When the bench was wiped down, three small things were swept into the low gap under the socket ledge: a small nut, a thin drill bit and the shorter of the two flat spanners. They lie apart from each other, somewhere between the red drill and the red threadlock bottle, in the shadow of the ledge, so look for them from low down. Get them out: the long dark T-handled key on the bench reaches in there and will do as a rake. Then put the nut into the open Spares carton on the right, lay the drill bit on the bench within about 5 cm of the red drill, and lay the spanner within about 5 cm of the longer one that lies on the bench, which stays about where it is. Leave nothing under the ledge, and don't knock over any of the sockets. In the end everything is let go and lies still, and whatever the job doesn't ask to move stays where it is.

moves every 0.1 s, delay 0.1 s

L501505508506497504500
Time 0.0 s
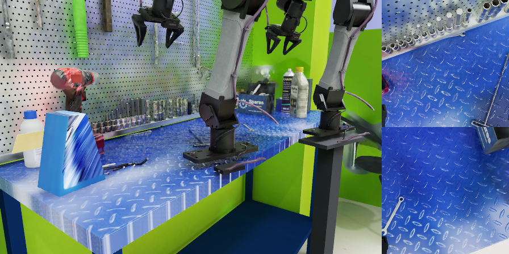C512 R588484553476588540586501551090 L469482477472587541584501555090

L501509516512494508500
L509519524521491512487
L513519531528489515487
L517524532531487516484
L517525532532486515491
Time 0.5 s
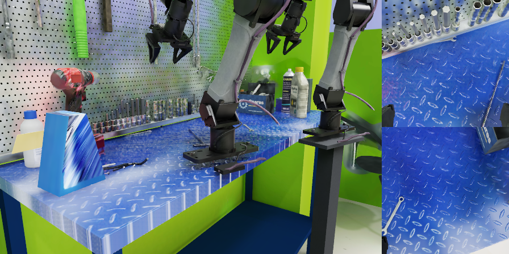C512 R588484553476588540586501551090 L479498483464578552582500557073

L518527532533485514486
L518526531533485513490
L520523531534486511486
L522521531535487510491
L520519527532490507489
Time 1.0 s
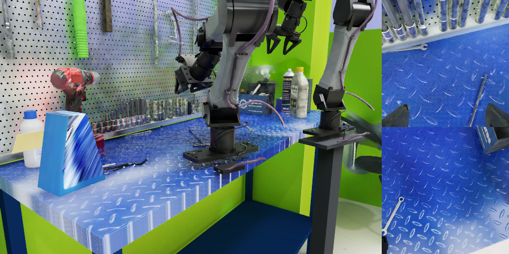C512 R588484553476588540586501551090 L495523491453557567581497559052

L518517524528492505493
L510515519521494502488
L505515515516496500491
L500518507509497500489
L498524501503498501493
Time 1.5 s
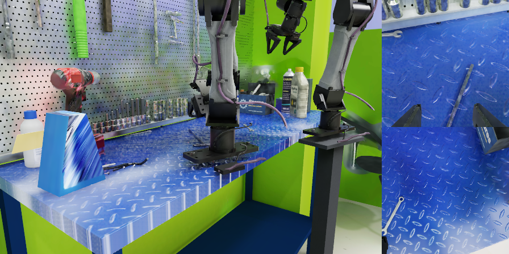C512 R588484553476588540586501551090 L501540495450549571580496559036

L498514501503498501500
L499501503505499500500
L499488507508499500500
L499488505507499500500
L499492503505499500500
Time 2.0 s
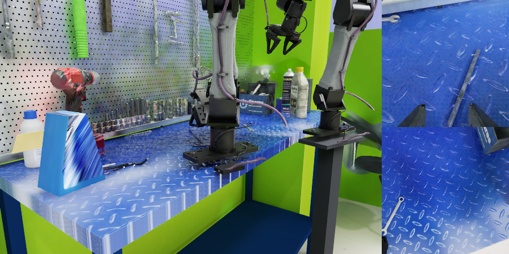C512 R588484553476588540586501551090 L501546494450549571580497559031

L499494502503498501500
L498495501
L499497500
L499498500
hold
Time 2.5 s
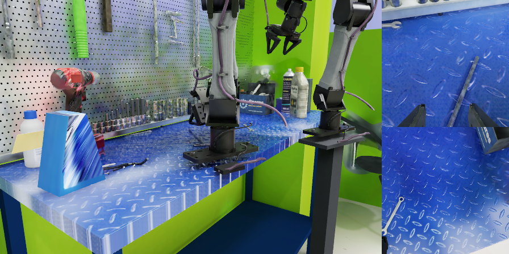C512 R588484553476588540586501551090 L500545495448547571580496560031

hold
hold
hold
L505506501495509499500
L510514500489518498500
L516520499484529496500
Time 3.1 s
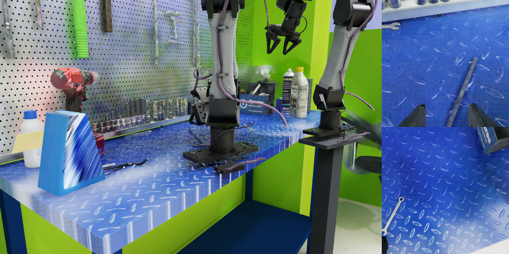C512 R588484553476588540586501551090 L501544496452548573582496557031

L520528495478537495500
L519529494478537495500
L518527493479536495500
L514522495483528495500
L509515497487521496500
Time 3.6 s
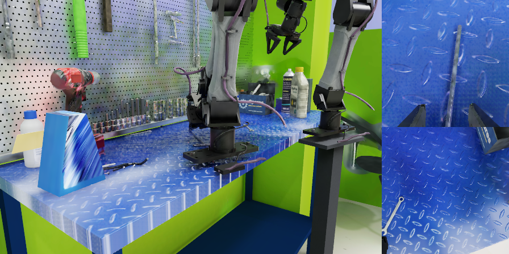C512 R588484553476588540586501551090 L500551494477566572595500531031

L507508503496513498500
L503505506501506499500
L503506506503504499500
L502506505503503499500
L502507502502503499495
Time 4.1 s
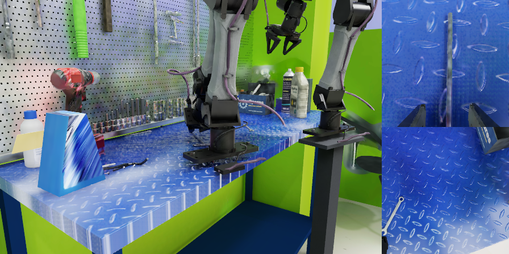C512 R588484553476588540586501551090 L500553495482568571597500524031

L502508501502503499495
L503509500
L503510499
L503508499501502499500
L503507499500502499500
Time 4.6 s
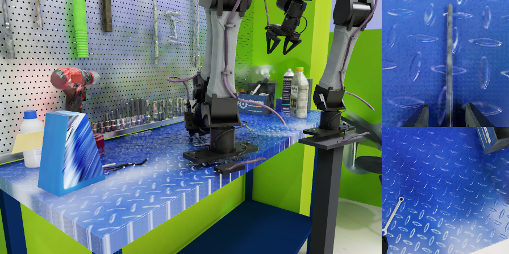C512 R588484553476588540586501551090 L500556496482567572597500524027

L504509496498502499495
L504510495497502499495
L504510493497503498494
L504511492496502498500
L505511492496503498494
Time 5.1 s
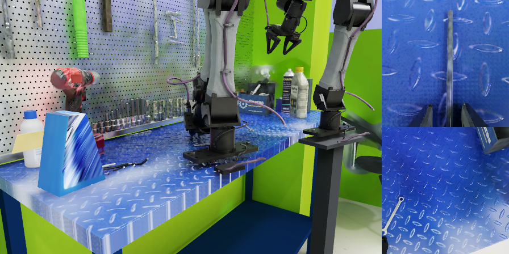C512 R588484553476588540586501551090 L500556496482566573597500524019

L505512492495503498495
L505512491495503498493
L505512491495503498495
L506512491495503498500
L506511491495503498500
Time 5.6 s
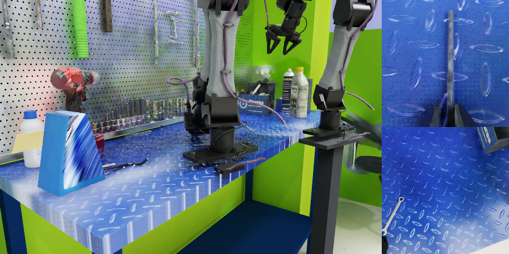C512 R588484553476588540586501551090 L500556497482566573597500524011

L505510491495502498495
L505510492495502497495
L505509492495502497494
L505508493495502497500
L505507493495502498500
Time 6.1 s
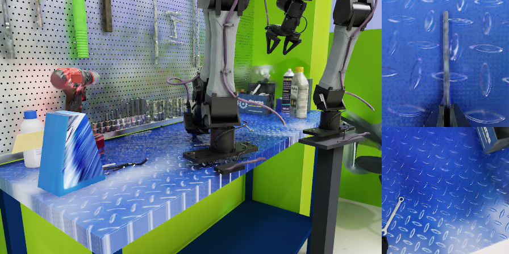C512 R588484553476588540586501551090 L500556497482565573597500524005

L505505494495502498500
L505500492493501497497
L505495490490501497497
L502486501494502498497
L499479515499504500497
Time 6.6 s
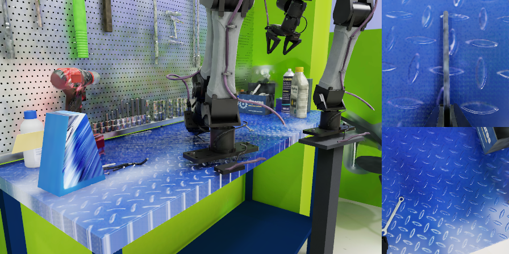C512 R588484553476588540586501551090 L501555495484569571597499522004

L494480533503506501497
L489482546506507502497
L485488557505508502497
L482489565506509502497
L483488559507507502497
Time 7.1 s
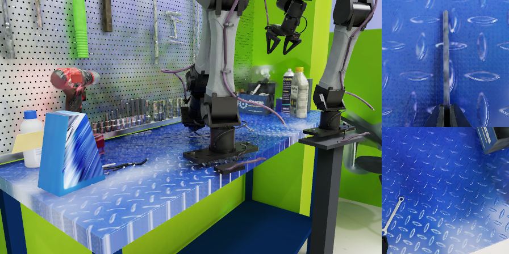C512 R588484553476588540586501551090 L498554506490572568599498516004

L486490547507504502497
L491493533507502502497
L492495528507500502497
L494502521505499501497
L496508515502499501497
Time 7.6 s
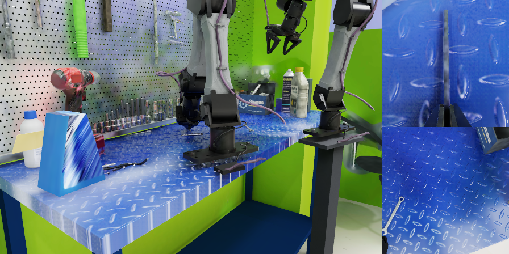C512 R588484553476588540586501551090 L494555520493570571599498512004

L497506509
L498504505
L498503501
L499503501
L499503501
L498503501
L498503500
